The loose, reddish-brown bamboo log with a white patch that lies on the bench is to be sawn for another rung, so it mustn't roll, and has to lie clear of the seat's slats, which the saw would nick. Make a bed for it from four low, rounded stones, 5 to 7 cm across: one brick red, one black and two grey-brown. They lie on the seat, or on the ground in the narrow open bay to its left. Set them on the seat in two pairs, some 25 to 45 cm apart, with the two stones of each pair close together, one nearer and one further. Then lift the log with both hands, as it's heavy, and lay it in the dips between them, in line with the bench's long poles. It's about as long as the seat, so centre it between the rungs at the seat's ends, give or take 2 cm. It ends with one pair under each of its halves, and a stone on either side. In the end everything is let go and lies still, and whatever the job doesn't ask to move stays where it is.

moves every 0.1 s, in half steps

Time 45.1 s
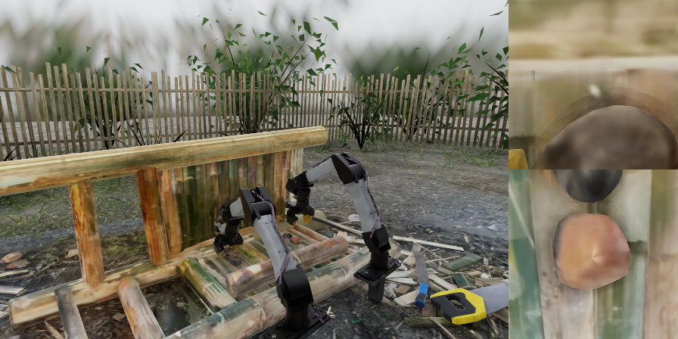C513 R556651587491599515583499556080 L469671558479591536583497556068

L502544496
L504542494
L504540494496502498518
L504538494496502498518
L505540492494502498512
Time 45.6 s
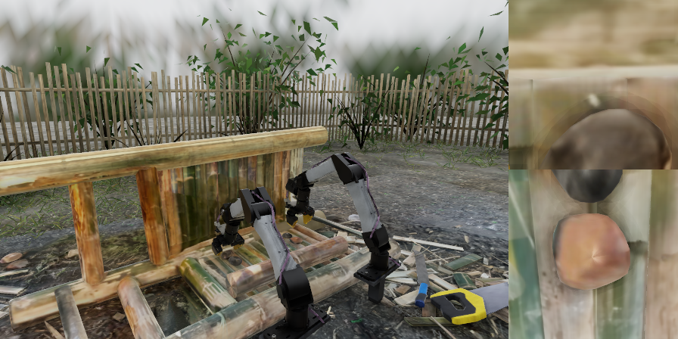C513 R556651587491599515583499556080 L469672559478590537583497556085

L507538488492502497500
L507532488492500497500
L505516492
R504498496500506498500 L505492492
R511496491500512496500 L503470492
R517494485500524494500 L505440484496494498500
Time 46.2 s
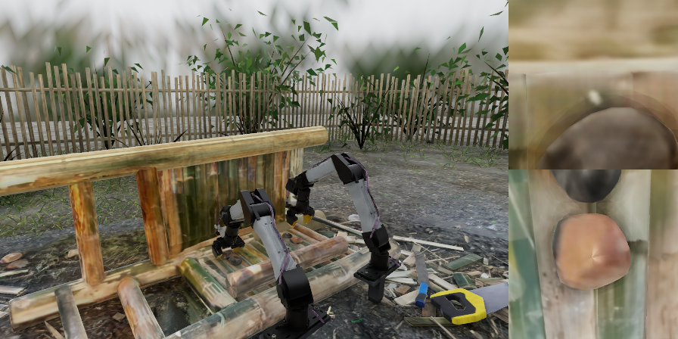C513 R556651587492599515584499554080 L469675558479591535583498556085

R526490478501534492500 L508414476494486498500
R526488476501532490500 L506404476494484498500
R530478472503536490500 L504384470496470500500
R534468472507542488500 L504368470500460504500
R540464467507548486500 L506358466502450506500
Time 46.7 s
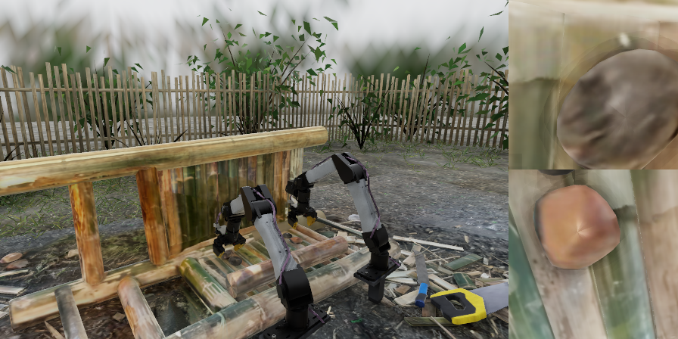C513 R560652582500599514593495536080 L471668551478595524575500567085

R543466465507552486500 L511356461500444506500
R545470465507554484500 L511368451498442504500
R549472463507556484500 L512380441496440504500
R551472463507556482500 L513390431496438504500
R551470463507556482500 L515394427496438506500
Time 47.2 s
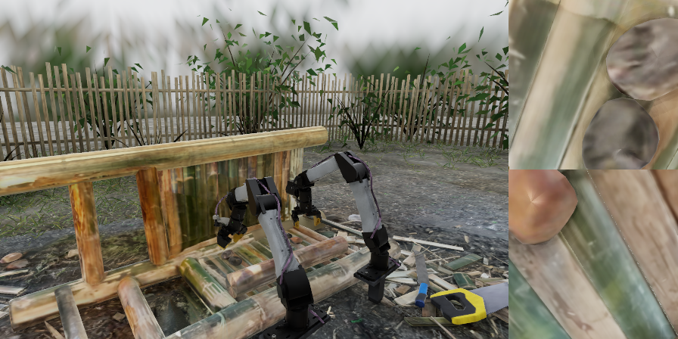C513 R565648577511598515599488507080 L474654542473596510549505587085

R551468463507556482515 L517400423496438506500
R551468461507556482515 L522412415494438506500
R553468460507556482509 L525428405492438505500
R553468460505556480500 L527438398490438503500
R555470458505556480500 L527442396492440505500
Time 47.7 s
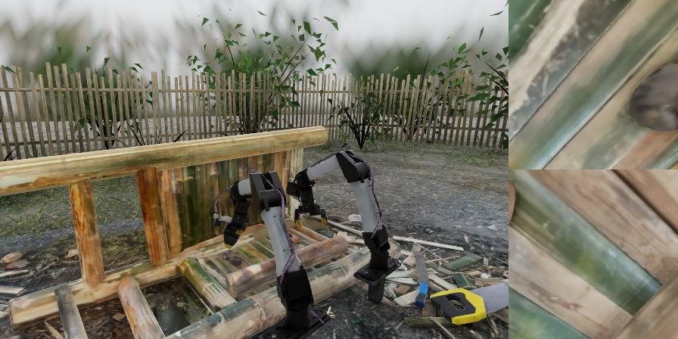C513 R571646571523597510595481475094 L478647528472596495517510598085

R555468458505556480500 L527442398492440505500
R553466460507554480500 L525442397494440506510
R553464458507554480500 L525442401493440508509
R553464458507554478500 L525444397491440507505
R553464458506552478500 L525446399492440505500
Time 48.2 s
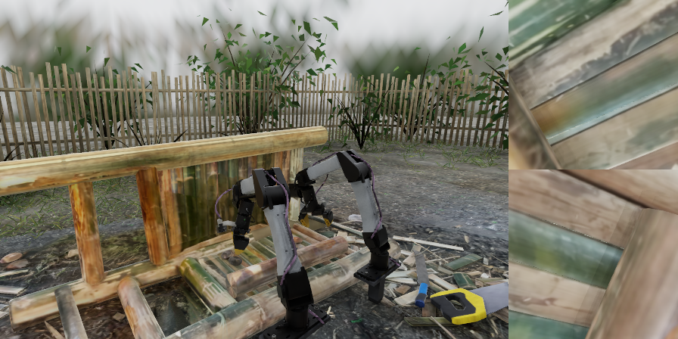C513 R576643566531595503582475448094 L483645513476595481487516598094

R544468467505538482500 L517450421494454506500
R542468469505534482500 L515452427494458506500
R540468473505530484500 L513454433494462504500
R540468473505528484500 L515456431494464504500
R538470475503524486500 L512454437494468502500
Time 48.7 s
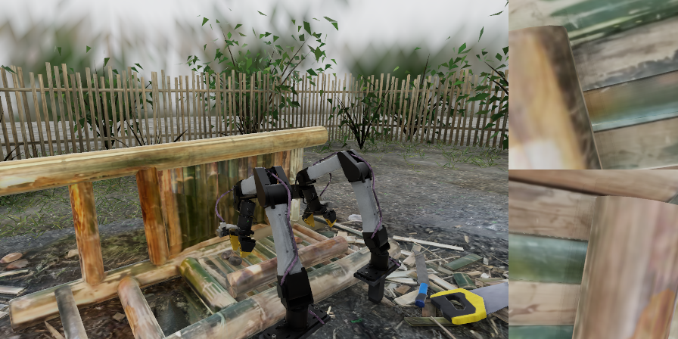C513 R580641561537593497566471431094 L486643502480594471463520591094

R536472476503522486500 L512456443496472502500
R534474478501518486500 L512458449496476500500
R532474478501516488500 L513460451496478500500
R531476480501514488500 L513460455496480500500
R531476480501512490500 L513460457496482500500
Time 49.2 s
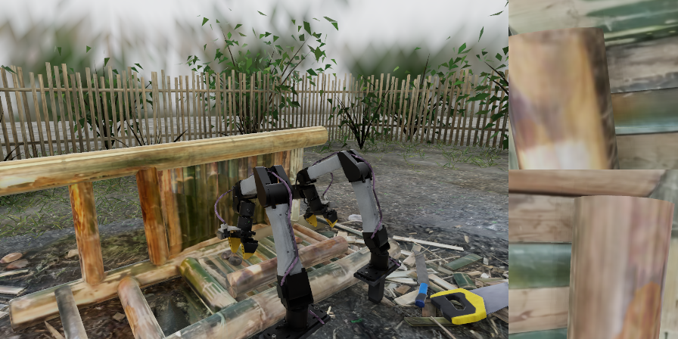C513 R581641560539592494559470425094 L487642498483593468453521586094

R531476480501512490500 L513460455496482500500
R529476480501510490500 L513460459496484500500
R529478482499508490500 L510460465498488500500
R529480482497506490500 L510460471498490498500
R527480484497504490500 L508462472498492498500
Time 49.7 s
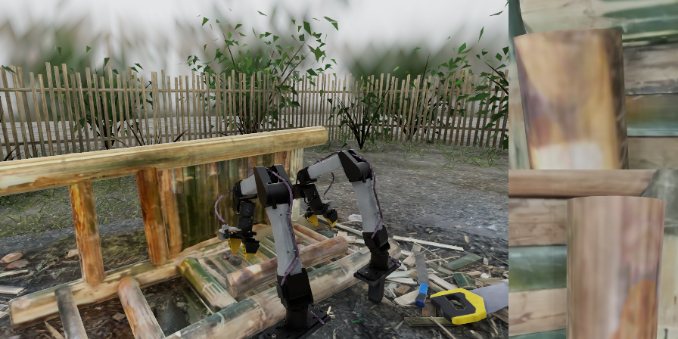C513 R582640559540591494555470422094 L488642495485593467449522583094

R527482484497504492500 L508464472498494498500
R523484488499502492500 L506462474498494500500
R519488491500502494500 L506466476
R510494497 L507480480
R506500500 L505492488
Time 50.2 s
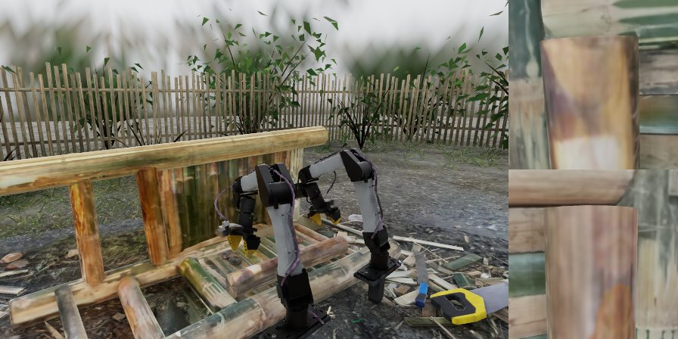C513 R585637557543590492553468421094 L489637493486593466446521582094

L502500494
hold
hold
L498504502
L498504502
L498504502
L498504502
L500504502
L500504502
hold
L498502504
L498502504
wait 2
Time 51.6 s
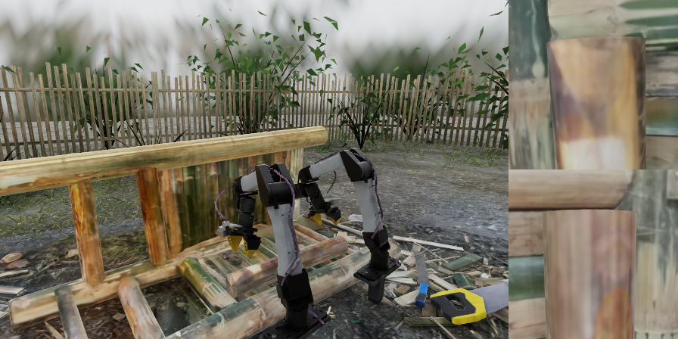C513 R585637557543590492553468421094 L489637492486593465446522581094

hold
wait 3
R504522494 L502522496
R509544491 L505542490
R513568487 L509568483
R511578491502502502500 L509578483
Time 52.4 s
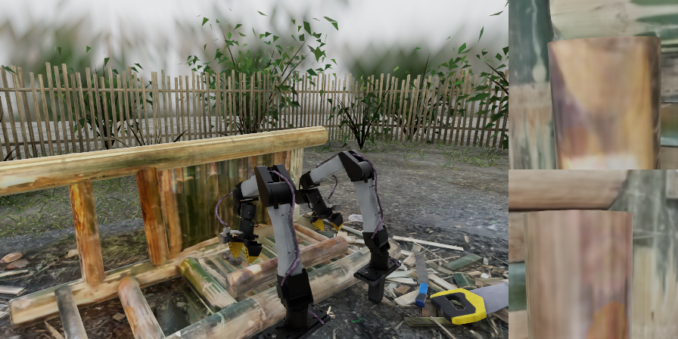C513 R588644554545589490552465422094 L490644489487592463447525581094

R500556500504502504500 L504556494
R496550504506502506500 L502548502506500502500
R496550502506502504500 L500544506506500502500
R503558492 L504554498
R503560490 L506560494
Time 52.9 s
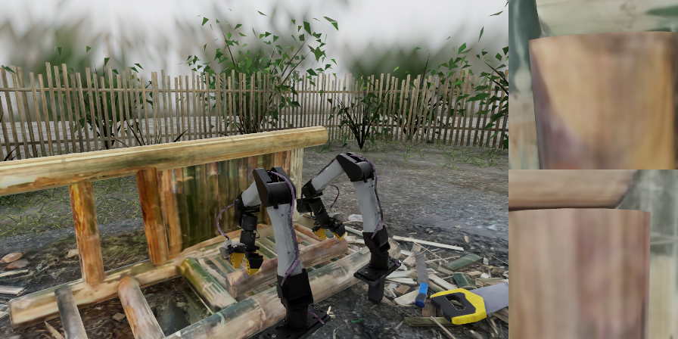C513 R590653552544589491552467421094 L491652487486592464446523581094

R500560494 L508560495
R498560494 L508558497
R498556494 L506552498
R501552490 L506548500
R499544490 L506542500
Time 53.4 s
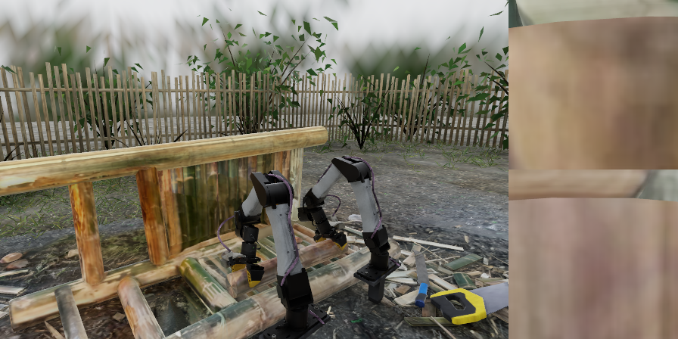C513 R592664550544590492551468421094 L492663485486592464446524581094

R499538490 L508538501
R496526494 L508526501
R496516496 L506516502
R494510498 L506508502
R494508498 L506506500
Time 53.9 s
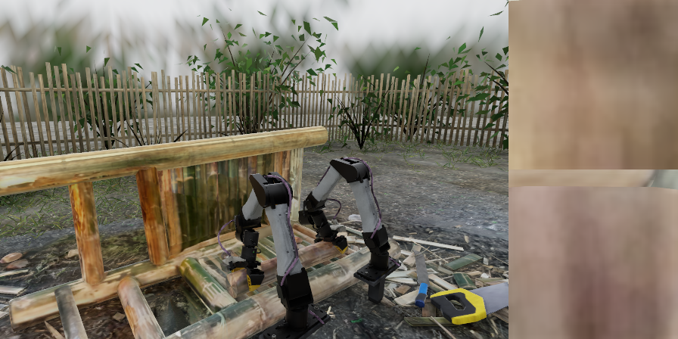C513 R592667550544590492551468420094 L492667485486593466446522581094

R494508498498500502466 L506506498500498500466
R494508498498500502466 L508506497500498500466
R501504490496502498478 L506506496498498500478
R499506492496502500477 L506506496498498500478
R501506492496502500477 L506506496498498500478
R501488492 L504488496
R499472492 L504472496
R494438498504502502490 L500440504506498502490
R492406501510502507490 L495408510512498507490
R483374517515502511490 L484380529517500511490
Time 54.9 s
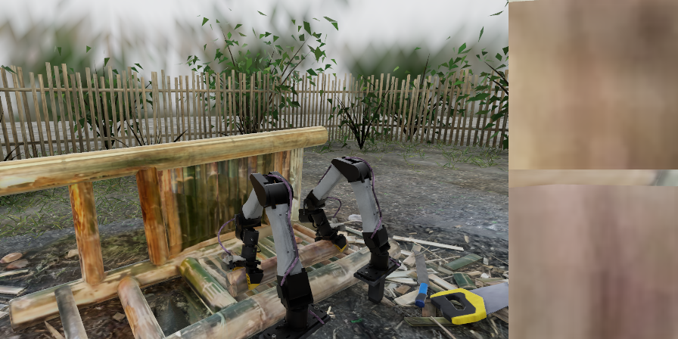C513 R592664551542591495552471420084 L492664486485594468446520582083

R474352530521502515490 L471360548523498516490
R461374549521502517490 L457382565523498518490
R450402559521500517490 L449412573521498517490
R452432551515498515490 L454438559517496515490
R448450553513498515490 L452454561515496515490
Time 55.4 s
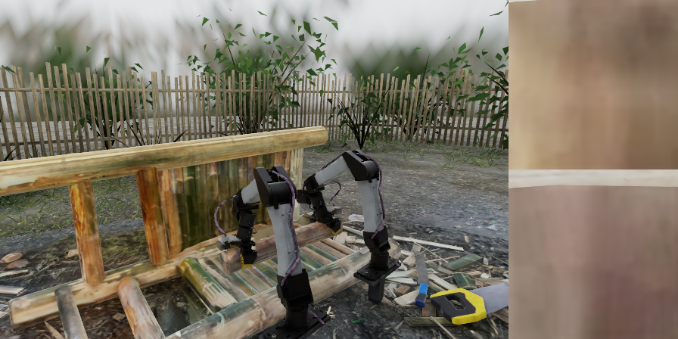C513 R586648562536593507552486416084 L485651499478596482447504585083

R442464560513498515490 L447466567513496515490
R438470562513496515490 L447470567513496517490
R431468571517496519490 L441466574519496519490
R426464579519496521490 L436460580521496521490
R428462579521496521490 L436456580523496522490
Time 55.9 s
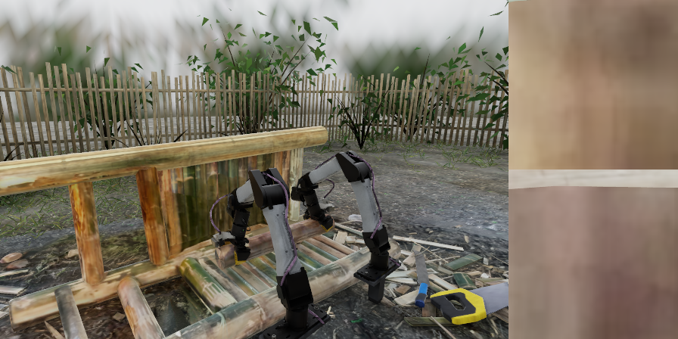C513 R579649573534593512553491416084 L478653510476596486447499585083

R424462585522496524490 L432456590524496524490
R422462587524496524490 L430454589524496526490
R426462581522496524490 L432450586524496526490
R420460587524496524490 L428450589526496526490
R418458591526496526490 L424448591528496528490
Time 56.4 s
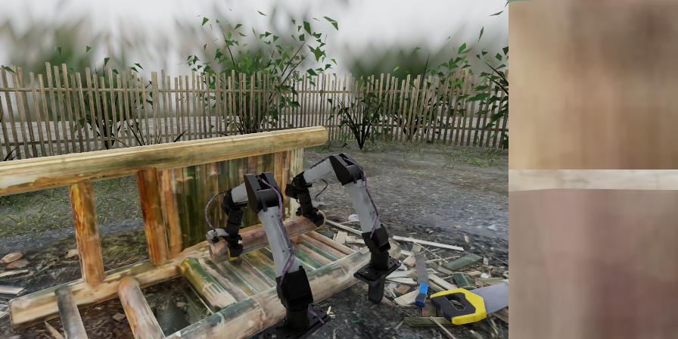C513 R571650586529594518553500415084 L470655523472596493446491584083

R422456587526496524490 L426446589526496528490
R426464581526498524490 L430452583526498528490
R433468572525498522490 L439454574524498526490
R437470564523496522490 L443456566522498526490
R444464556523498520490 L448450559520498525490
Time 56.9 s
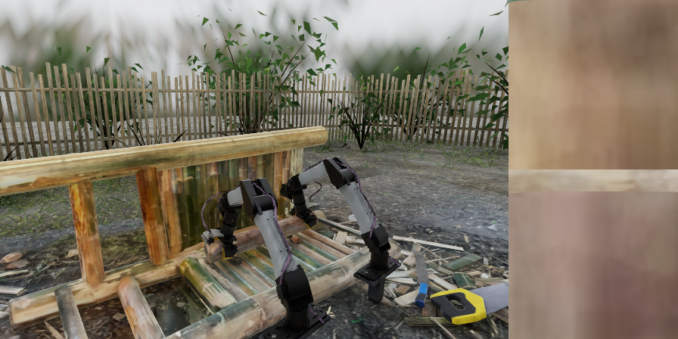C513 R565654594526594523554506416084 L465659531470595498446485583083

R446462552521498519490 L452448553520498523490
R449458549521498519490 L455444549518498523490
R449458549521498519490 L455442547518498523490
R451458545521498519490 L455442547518498523490
R451458545521498519490 L455444545518498523490
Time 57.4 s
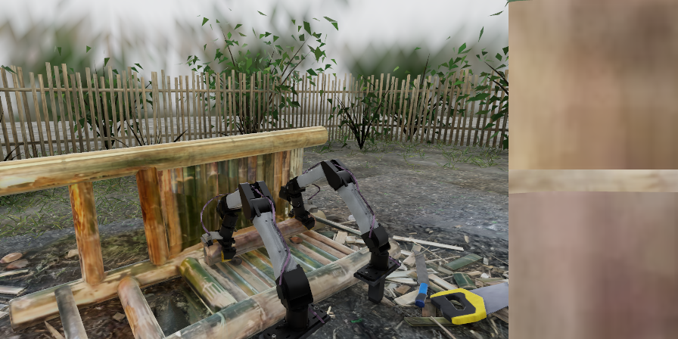C513 R564658597525594523554506416084 L463663534469595498447484583083

R451458545521498519490 L455442545518498523490
R449458545521498519490 L455442545518498523490
R451452543521498519490 L457438543518498523490
R451448541521496519490 L457432541518498523490
R453442539521496519490 L459428539518498523490
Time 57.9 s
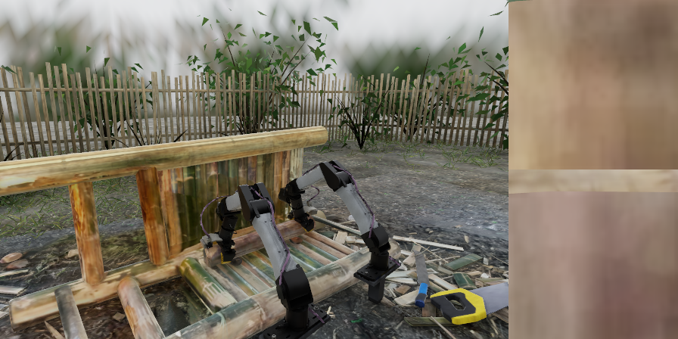C513 R563661598525594523553507416084 L462666535469595499447484583083

R453442539519496519490 L459426537518498523490
R453442539519496519490 L459426537516498523490
R455442537519498517490 L459426537516498523490
R458446533517498517490 L464432534515498521490
R468458522513498513490 L472446522511498517490
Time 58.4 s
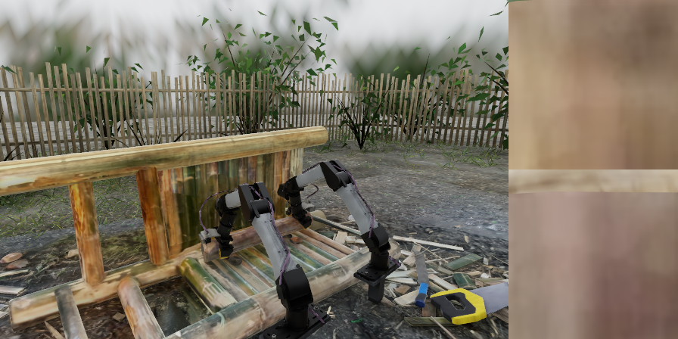C513 R560657602521594528553513417084 L459661539465594503447478582083

R479472509507498509490 L483462509505498512490
R488478499504498506490 L490472501501498510490
R490480497 L492474499501498508490
R490480497 L492476499501498508490
R492480497 L492478501501498508490
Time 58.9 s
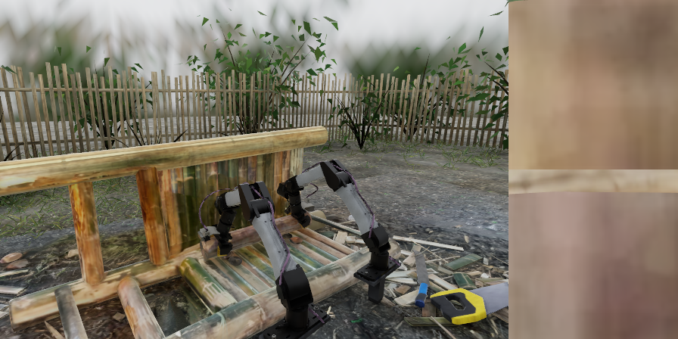C513 R558656603518594530553516417084 L458658539463593505447475581083

R494480498 L496484502502500506490
R496484498 L498494502
R498490498
R500498496 L500510500
L500512500
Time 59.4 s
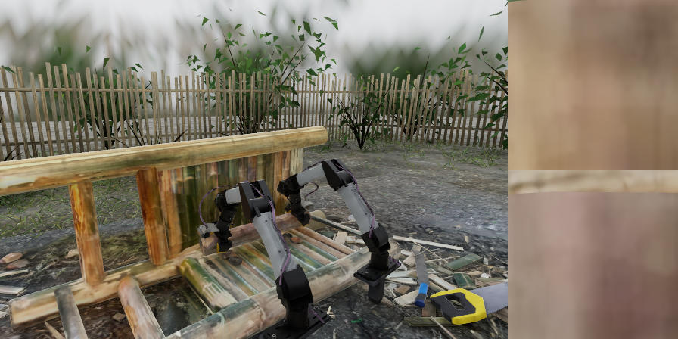C513 R558654603516594531553518417084 L457655540461592506448472581083

L500512500
R500514496 L500524498
R502526494 L502538498
R503540492 L502550496
R505552490 L504562494
R503552490 L505562492
R502548494 L502558494
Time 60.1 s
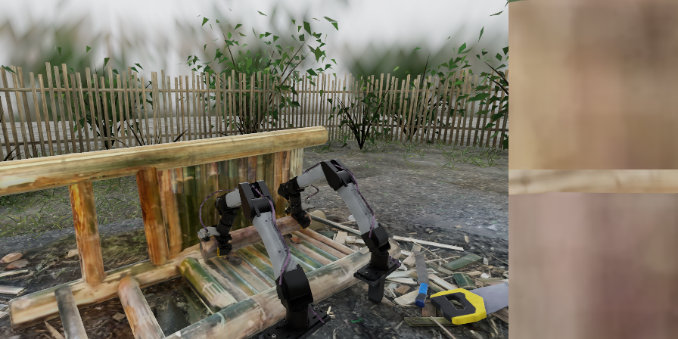C513 R558658603516593532553519417084 L457659540461592507448471581083

R500548496 L502556496
R500552496 L502560496
R503558492 L504564494
R505564490494500496490 L505570492492500499490
R505570488494500494490 L507576490492500497490
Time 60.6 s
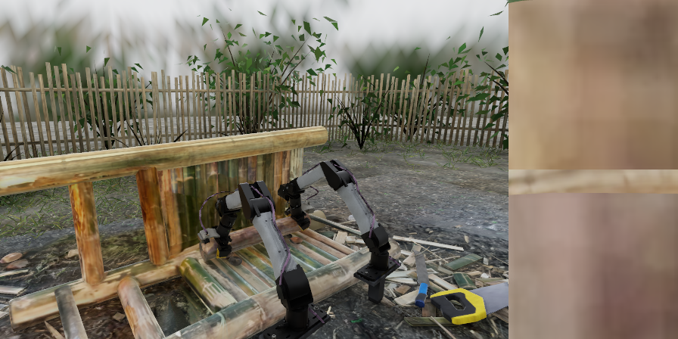C513 R558659604515593534552522418084 L457661541459591509448469580083

R505574488492498493490 L507580488492500497490
R505572488492498493490 L507578488490500497490
R507568486490498493490 L507574486490500497490
R507566486490500493514 L507570486488500495514
R507564484490500493512 L509570487488500495512
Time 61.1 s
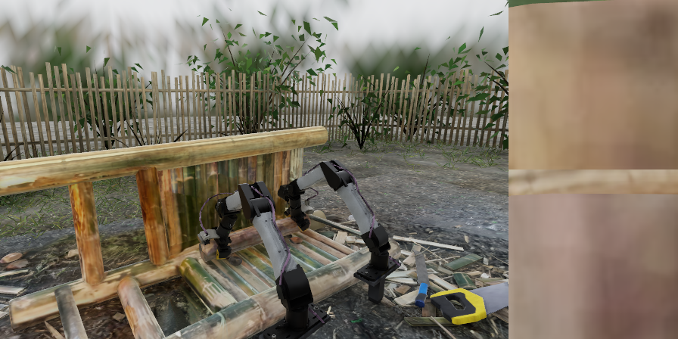C513 R556660604514592535553523418089 L456661541455589509449467579089

R507566484491500491510 L509570485488500495511
R523568490489502489500 L521578489491504483500
R534568494489504489500 L521578489493504479500
R534568494489504489500 L525574492496506478500
R535550490489504489500 L529544486494506478500
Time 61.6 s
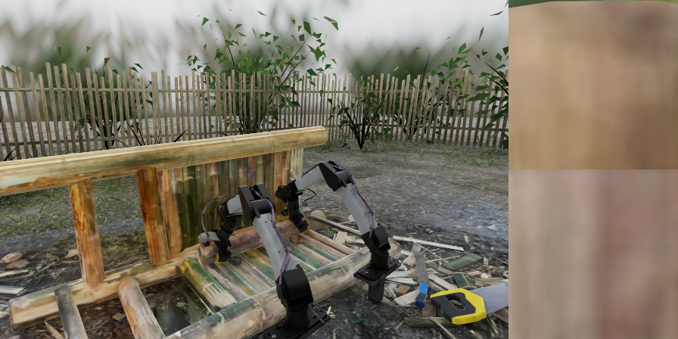C513 R554662603513593535554523419094 L455665541451587507449466579094

R531526490491504491500 L533512480496506478500
R525492480491502491500 L536494476495506480500
R520470475493500491500 L540478471495506480500
R520452471493498491500 L538460471495506482500
R520436471494498494500 L536442474497504484500
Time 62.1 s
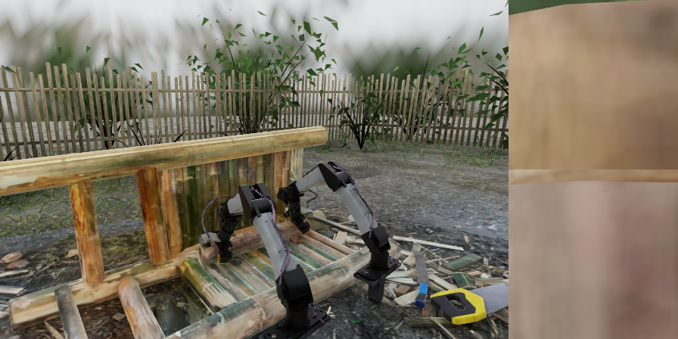C513 R557662602515593533553521418094 L457665538454589505449469580094

R518416473496498494500 L534422478501504486500
R518408471496498496500 L534406476501504486500
R520390467494498494500 L538384469501504486500
R525374462494498494500 L543370463501504486500
R525372460494498494500 L545368461501504486500
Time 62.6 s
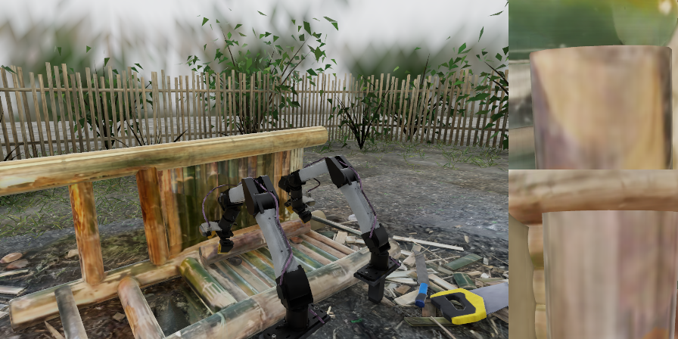C513 R558645601514593535553523418094 L459650535454589505449469580094

R527378458493498491500 L543374463501504486500
R525420460491498491500 L536410472501504486500
R523460463489500489500 L531444480501504486500
R522488465489500489500 L531470484499504486500
R518492471491498489500 L529478488501504486500
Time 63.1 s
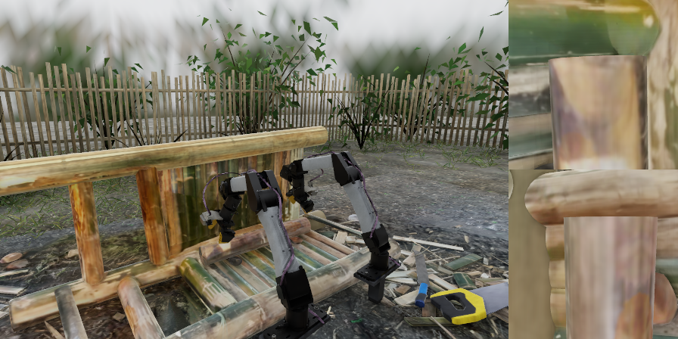C513 R559633599514593535553523418094 L460639532454589504449470580094

R514492477493498491500 L527476490501504488500
R511490479494498494500 L525476492503504488500
R511490483494500494500 L521476493503502490500
R509488489 L514478499505502492500
R504488494 L508486501
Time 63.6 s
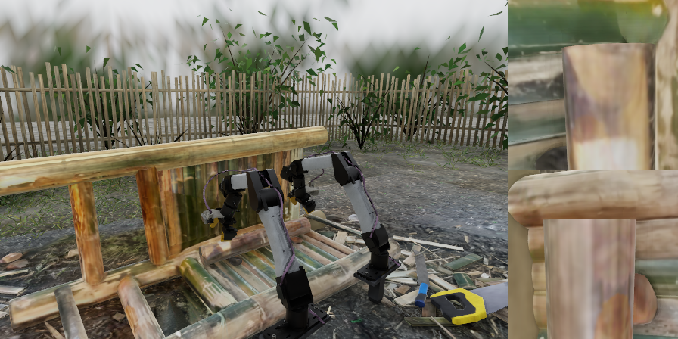C513 R561633597517594531553518417094 L463636530459591505448472581094

R500490498 L504496502
R498492500
R498496502
R500498504
hold
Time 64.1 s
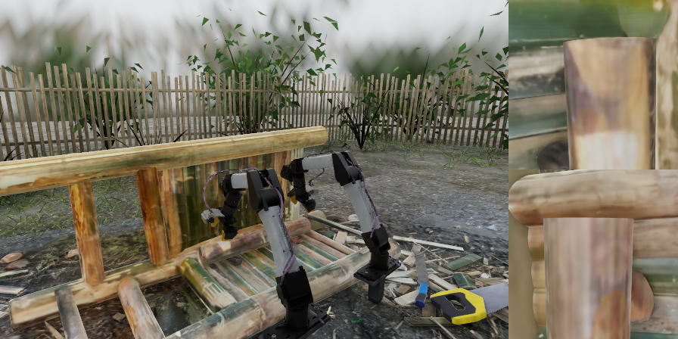C513 R561632596517594531554517417094 L464636531460592506448472581094

hold
hold
hold
hold
hold
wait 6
